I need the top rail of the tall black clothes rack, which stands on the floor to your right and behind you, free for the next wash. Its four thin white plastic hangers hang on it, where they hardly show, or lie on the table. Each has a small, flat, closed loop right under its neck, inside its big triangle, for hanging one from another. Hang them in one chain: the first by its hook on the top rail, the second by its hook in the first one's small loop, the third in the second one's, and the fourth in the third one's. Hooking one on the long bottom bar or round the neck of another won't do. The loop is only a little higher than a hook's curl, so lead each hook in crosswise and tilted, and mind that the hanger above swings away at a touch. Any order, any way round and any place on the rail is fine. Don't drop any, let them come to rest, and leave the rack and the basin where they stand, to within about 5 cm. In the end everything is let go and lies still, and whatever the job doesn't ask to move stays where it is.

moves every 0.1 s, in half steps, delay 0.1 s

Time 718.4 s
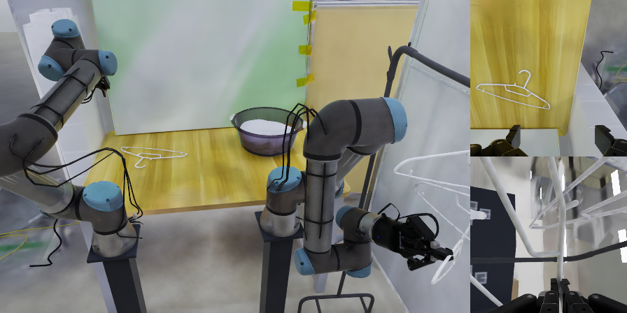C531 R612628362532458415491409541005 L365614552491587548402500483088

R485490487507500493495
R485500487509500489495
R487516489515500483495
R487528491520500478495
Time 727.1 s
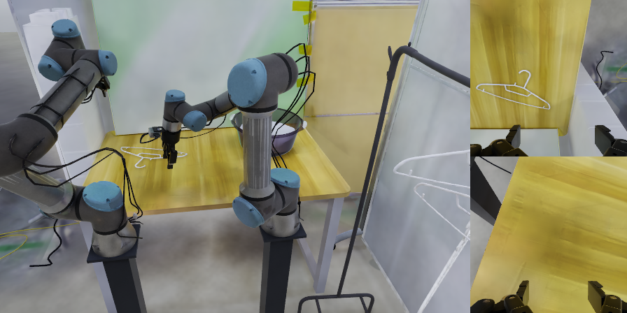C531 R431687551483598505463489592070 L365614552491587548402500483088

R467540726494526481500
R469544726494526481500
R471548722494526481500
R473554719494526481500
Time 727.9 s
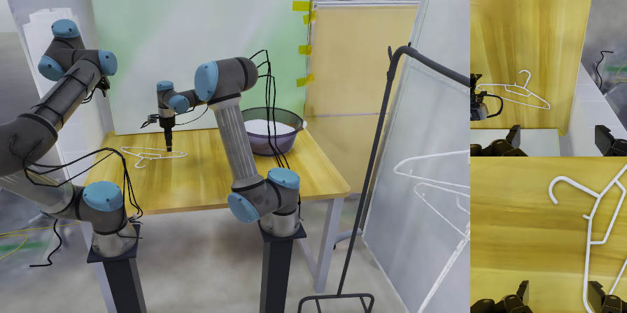C531 R423697601497600502482498598070 L365614552491587548402500483088

R489534583497510494500
R494524552498506496500
R498516528
R499510512
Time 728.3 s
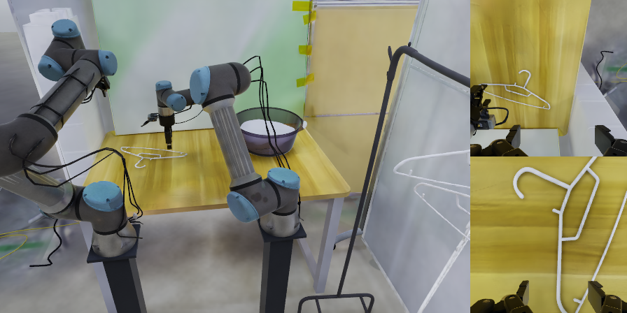C531 R422700611500600501485499599070 L365614552491587548402500483088

R501508506
R502506502
R502506500
hold
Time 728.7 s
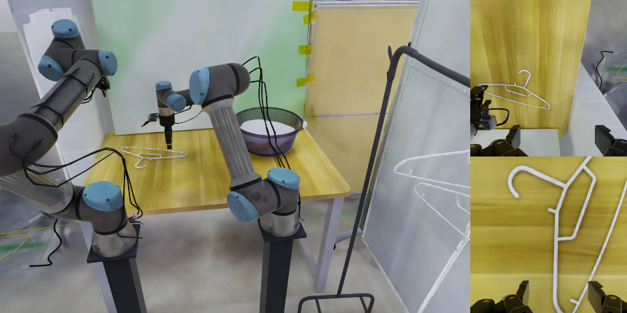C531 R422701612500600501486499599070 L365614552491587548402500483088

hold
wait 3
R498516500
R496536500
R496558500
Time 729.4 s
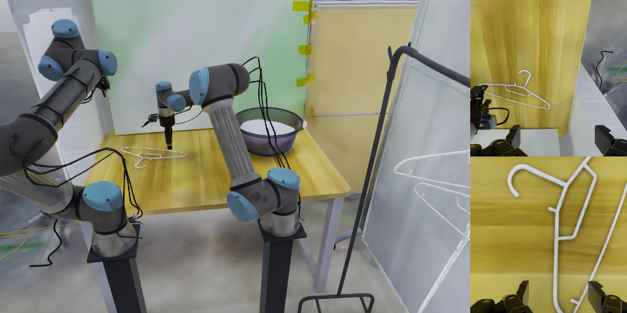C531 R422702612500600501486499599070 L365614552491587548402500483088

R494576499498502500500
R494576499
R494572499
R494562497
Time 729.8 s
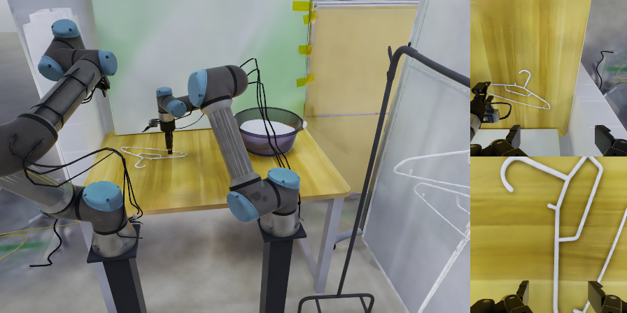C531 R422711612500600500486500599070 L365614552491587548402500483088

R496554498
R496538498
R496526498
R496514498
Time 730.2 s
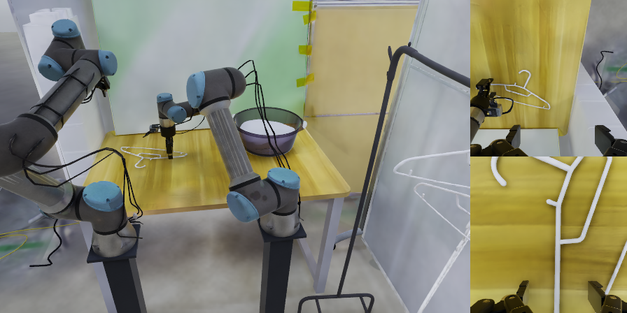C531 R422716612500600500487500599070 L365614552491587548402500483088

R496508498
R496504498
hold
hold
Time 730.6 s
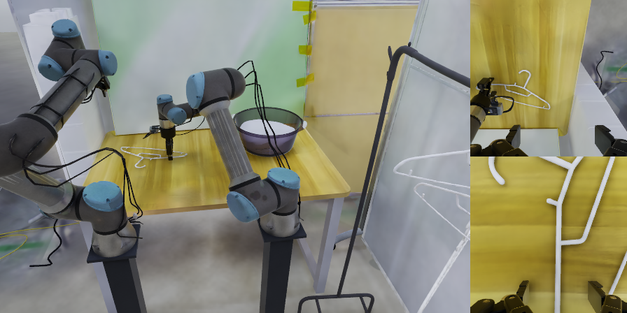C531 R421717612500600500487500599070 L365614552491587548402500483088

hold
hold
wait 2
R502498500500500500460
R502498500500500500460
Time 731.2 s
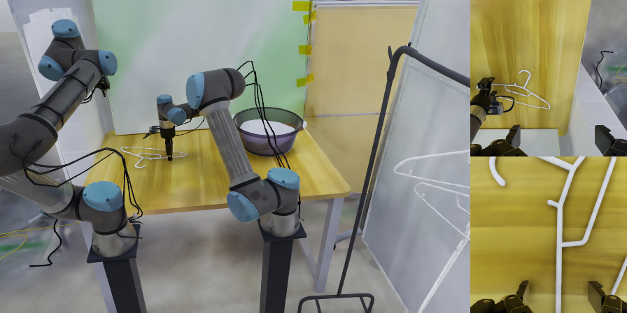C531 R421718612500600500487500599070 L365614552491587548402500483088

R502498500500500500460
hold
R502498500500500500460
R500498502500500500460
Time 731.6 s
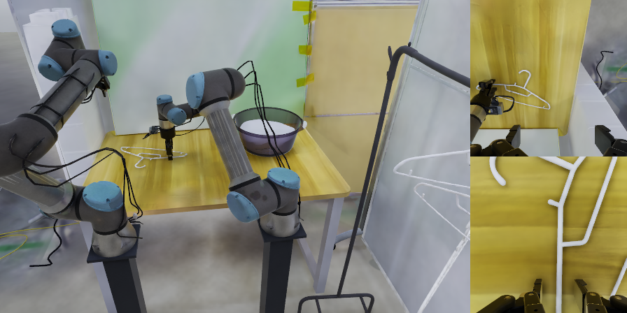C531 R421718611500600500487500599030 L365614552491587548402500483088

R500498502500500500470
R500498502500500500470
R500500502500500500482
R500500502500500500494
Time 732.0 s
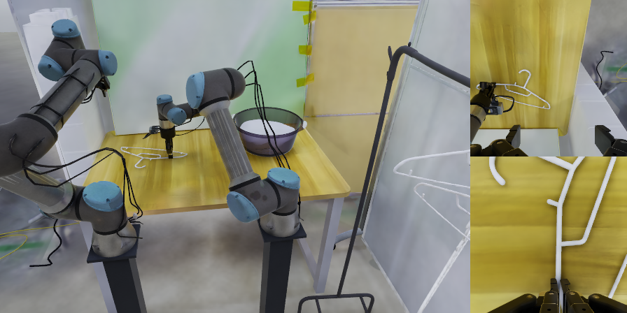C531 R421718611500600500487500599006 L365614552491587548402500483088

R500500502502500500495
R500500502500500500495
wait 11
R500482500
R500464500
R500440500
R498416500
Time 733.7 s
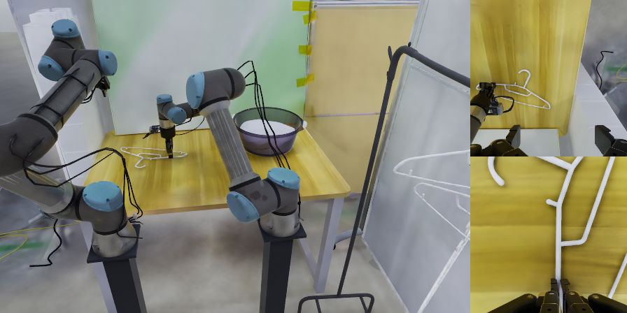C531 R421716612501600499487501599005 L365614552491587548402500483088

R505398490502498498495
R512388481
R532376451501494492495
R549368420499490488495
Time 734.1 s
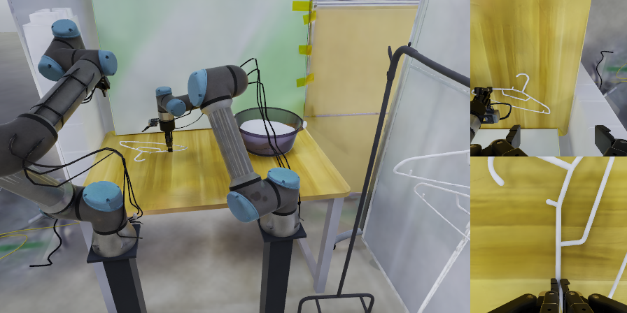C531 R423704611501600500486501599005 L365614552491587548402500483088

R570368386498484482495
R584372361496482478495
R598382342496480474495
R607392328496478472495
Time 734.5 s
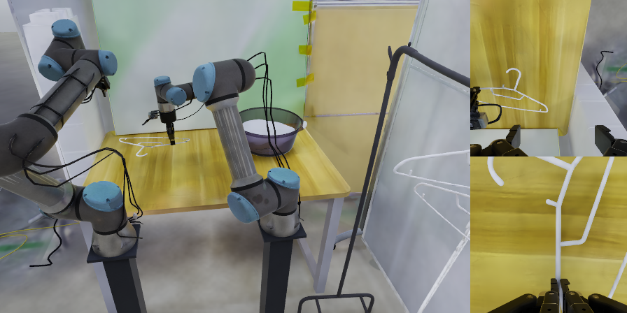C531 R431689597509600499480503598005 L365614552491587548402500483088

R614402321497476470495
R618412315497476470495
R620418314497476470495
R622424312497476470495
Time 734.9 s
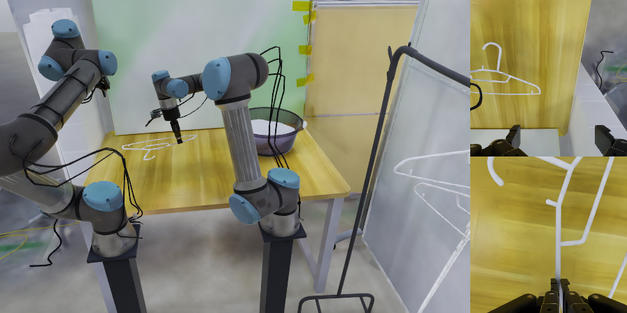C531 R444677576522598499472508596005 L365614552491587548402500483088

R622428312499474470495
R624432312499474470495
R625434310499474470495
R625438310496474472495
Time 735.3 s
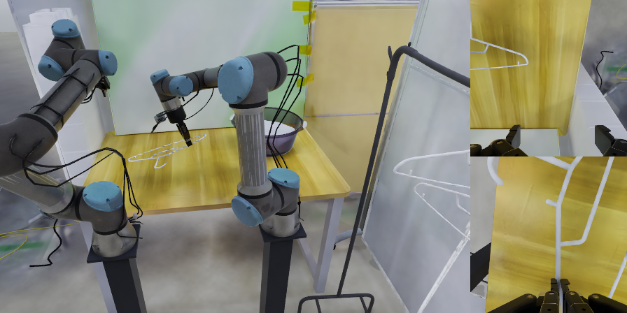C531 R459668553534594500463513592005 L365614552491587548402500483088

R623444308496474472495
R623448308496474472495
R623454306497472470495
R623460304497472470495
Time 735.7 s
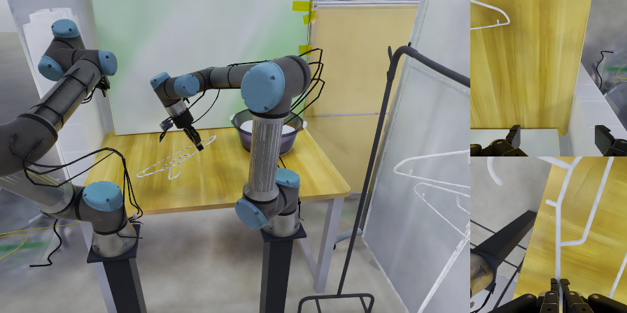C531 R471662533543590503456518588005 L365614552491587548402500483088

R623468304497472470495
R623474302497472470495
R623484302497470468495
R621490302497470468495
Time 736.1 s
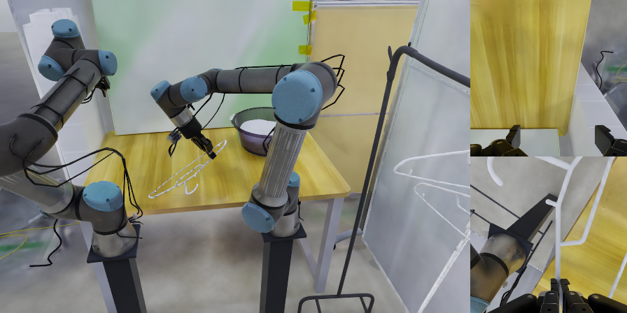C531 R487658507555583507448527581005 L365614552491587548402500483088

R619500301497468468495
R617510299495468465495
R617518299495468465495
R617524301495468465495
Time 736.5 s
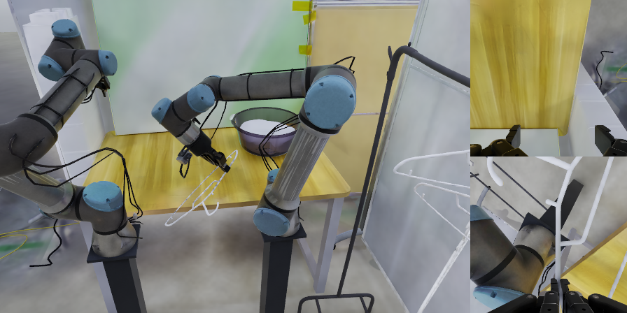C531 R501658482565575514443536573005 L365614552491587548402500483088

R619530303495468463495
R621534306497468464495
R627538308497468462495
R631540310497470462495
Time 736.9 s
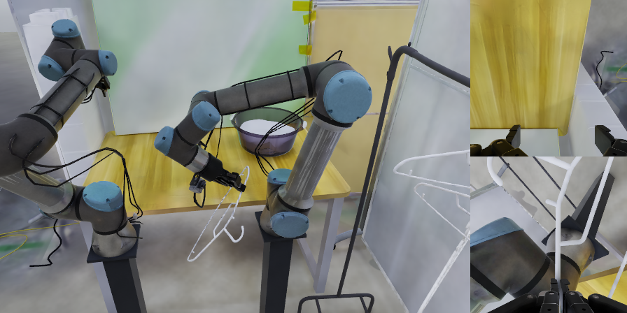C531 R514662458573565521439547564005 L365614552491587548402500483088

R638542317497470462495
R642546321495472461495
R651550328495474461495
R657552335493476461495
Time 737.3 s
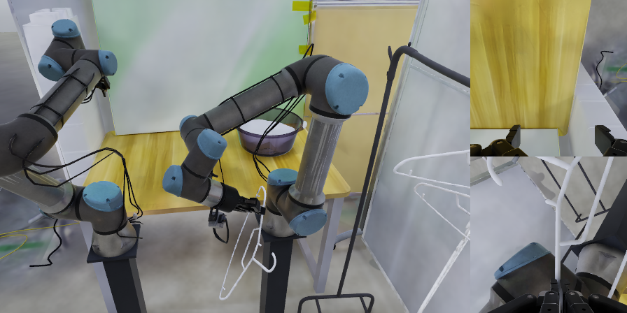C531 R528666439579555528440556557005 L365614552491587548402500483088

R666556345493478463495
R671558354493480463495
R682560367493482461495
R689560378491484461495
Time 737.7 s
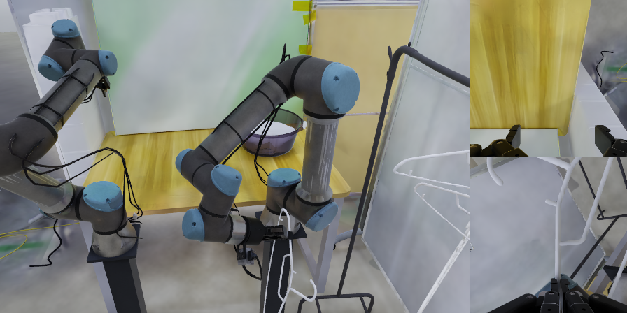C531 R549674418584541535446568549005 L365614552491587548402500483088

R698558390489488461495
R703556399489490459495
R710548409485490459495
R716544418485492459495
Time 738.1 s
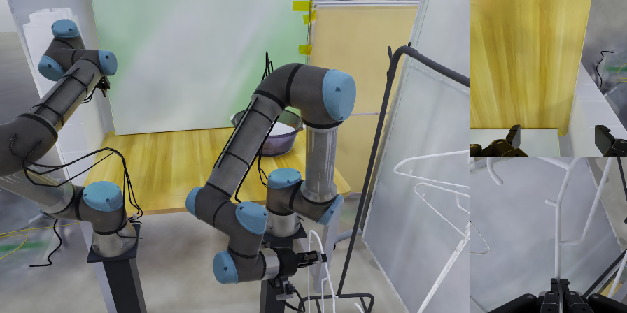C531 R572680404588528538456579543005 L365614552491587548402500483088

R721532430481494458495
R724524439479494458495
R724504461476496456495
R722486481472498455495
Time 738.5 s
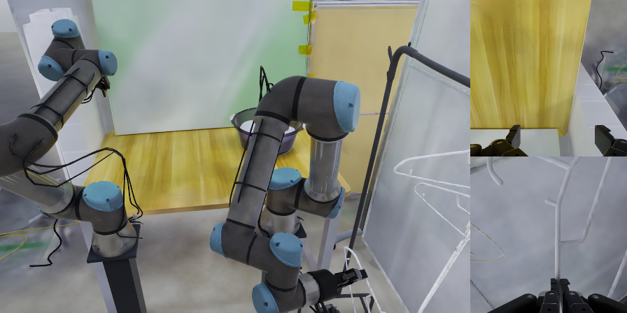C531 R595684396590517539468587537005 L365614552491587548402500483088

R692460510471500457495
R662438536469502459495
R616430548475502468495
R584428553478502474495
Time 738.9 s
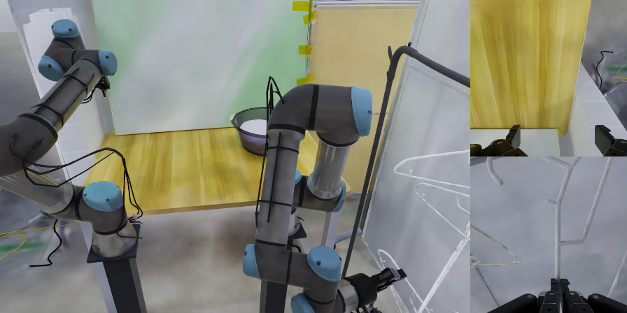C531 R619680396592505538484595526005 L365614552491587548402500483088

R551446542485502483495
R530464529491500489495
R517478517495500494495
R509488509
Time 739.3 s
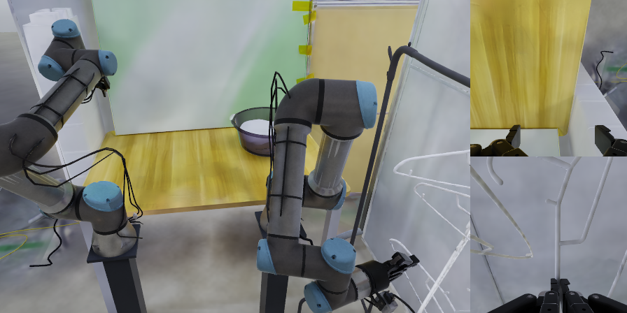C531 R627673401593499537493598519005 L365614552491587548402500483088

R505494506
R504496504
R502498502
hold
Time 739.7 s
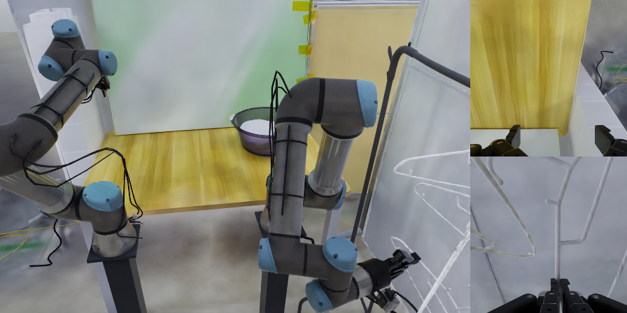C531 R627672402593499537494598518005 L365614552491587548402500483088

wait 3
R495496508
R491490513502500502495
R486482523
R482476529
R481470533498500500495
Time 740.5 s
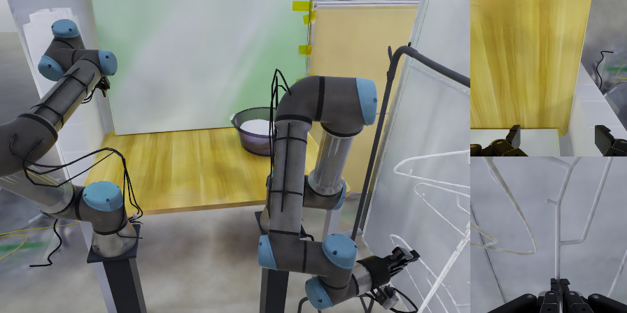C531 R627671403593499538494598518005 L365614552491587548402500483088

R483468533
R485462531
R488458527502500500495
R488456523
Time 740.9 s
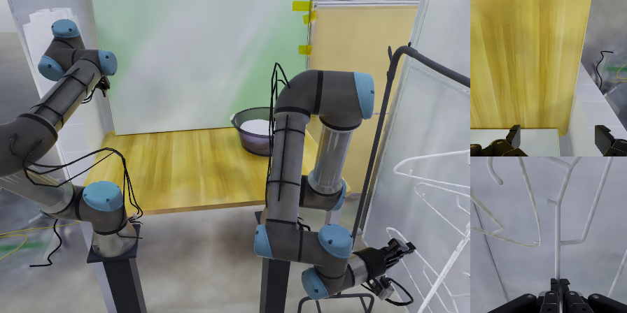C531 R625667407593499538494598518005 L365614552491587548402500483088

R490456519506500503495
R491460517
R493466515
R493474515
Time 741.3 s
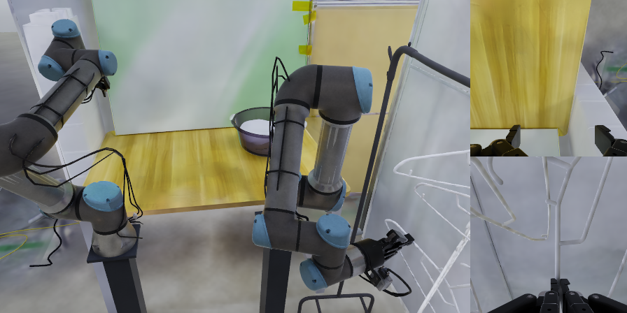C531 R624661410593499538493598520005 L365614552491587548402500483088

R493480515498500500495
R491492517492500497495
R491502517486500495495
R491518515479500490495
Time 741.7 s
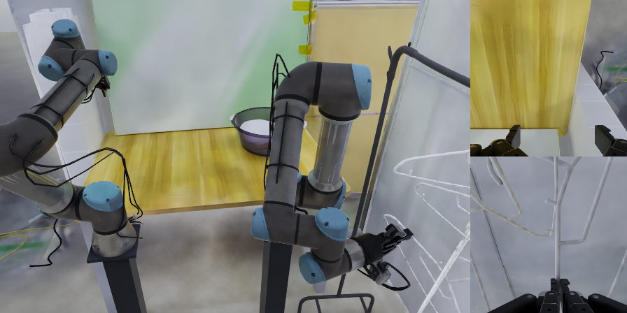C531 R623659412593499538493598518005 L365614552491587548402500483088

R493530511471500487495
R496544506465500485495
R498556502459502484495
R500564496455502482495
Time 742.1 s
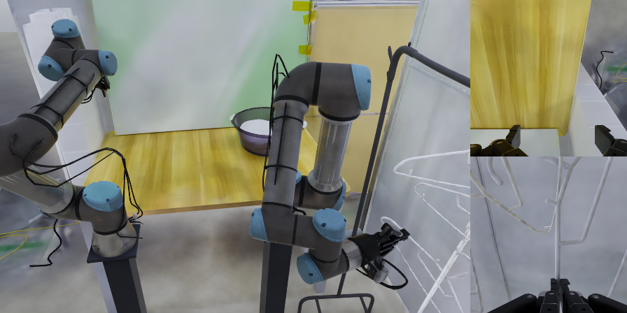C531 R622663413593499538498600506005 L365614552491587548402500483088

R501570492453502482495
R503574488454500480495
R503576486454500480495
R505574484457500482495
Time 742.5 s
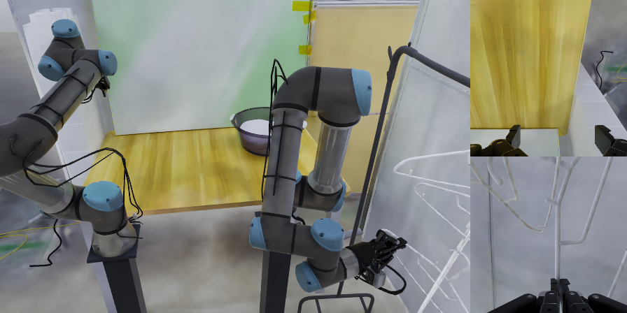C531 R622670412593500537505599489005 L365614552491587548402500483088

R505572484461500485495
R505560486469500487495
R505550490477500490495
R503536492484500495495
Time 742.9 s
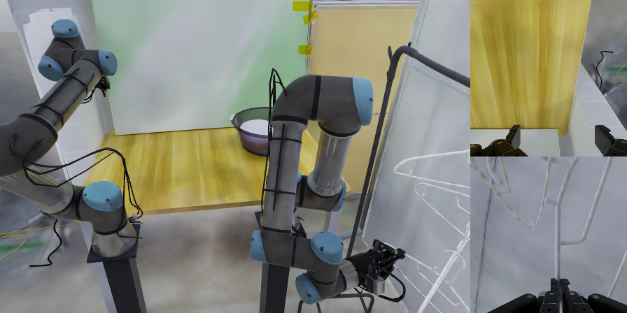C531 R623679411593499538512595472005 L365614552491587548402500483088

R503524494490500497495
R500516496
R500508498
R500506498
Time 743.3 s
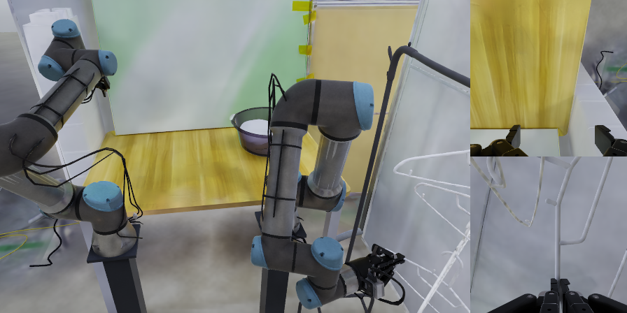C531 R623682410593500538513594468005 L365614552491587548402500483088

hold
hold
hold
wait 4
R496498498500500500537
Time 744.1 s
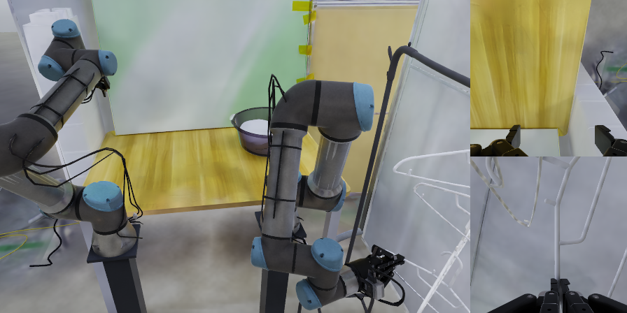C531 R623683410593500538513594468005 L365614552491587548402500483088

R492498497500500500537
R488498495500500500537
R482498494500500500537
R471500489502500500524
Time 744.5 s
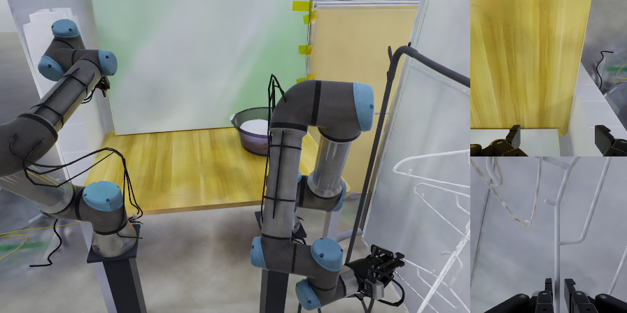C531 R623682410593500538513594468032 L365614552491587548402500483088

R461500485502500500510
R442500477
R424500469
R407500462
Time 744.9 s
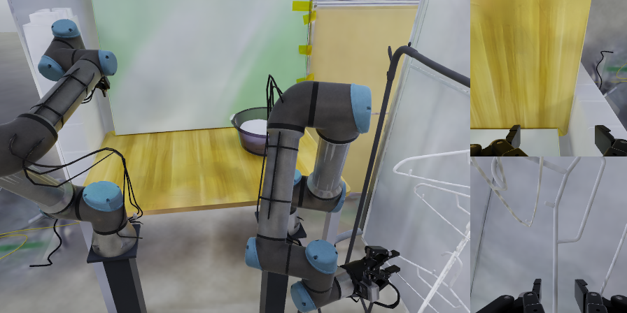C531 R618683408593500538513594468042 L365614552491587548402500483088

R393500457
R389500456
R389500456
R401498461
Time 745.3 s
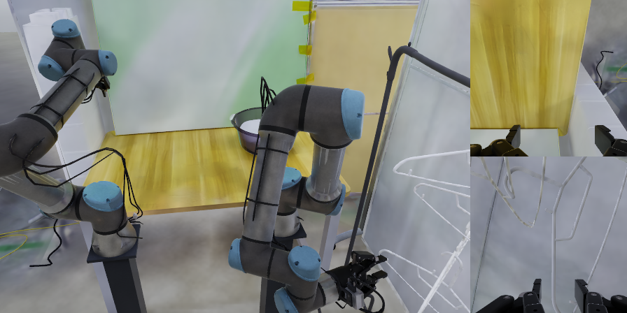C531 R605683402593500538513594468042 L365614552491587548402500483088

R415498467
R440498477
R461498485
R479500492
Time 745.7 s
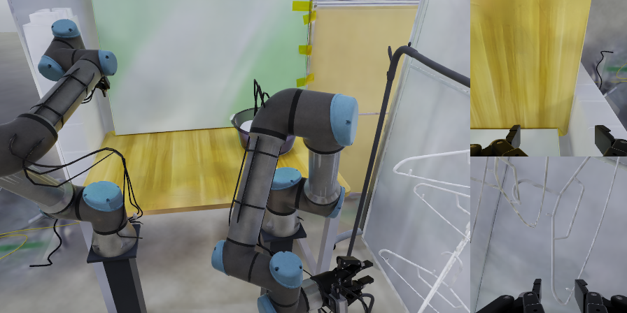C531 R596683399593500538513594468042 L365614552491587548402500483088

R488500497
R494500499
R496498500
hold
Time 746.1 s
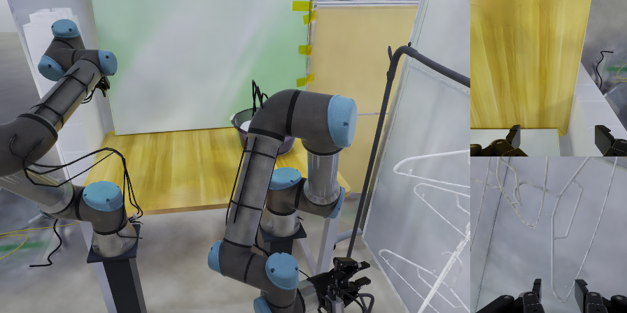C531 R595683398593500538513594468042 L365614552491587548402500483088

hold
hold
hold
hold
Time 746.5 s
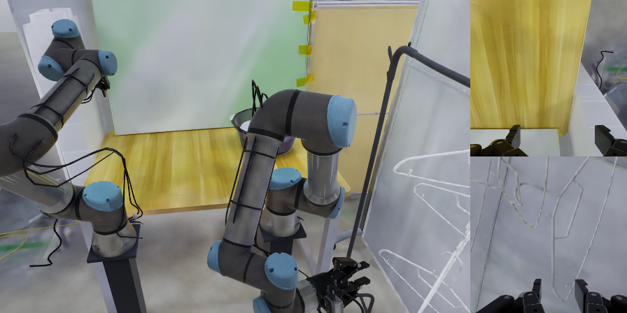C531 R595682398593500538513594469042 L365614552491587548402500483088

hold
hold
hold
hold
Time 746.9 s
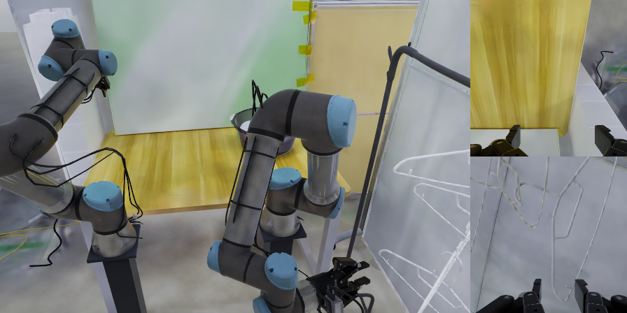C531 R595682398593500538513594469042 L365614552491587548402500483088

hold
hold
hold
hold
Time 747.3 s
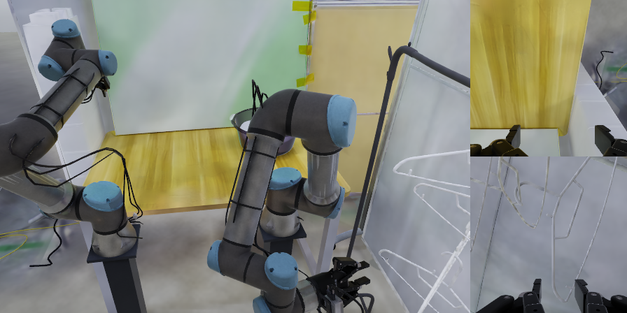C531 R595682398593500538513594469042 L365614552491587548402500483088

done
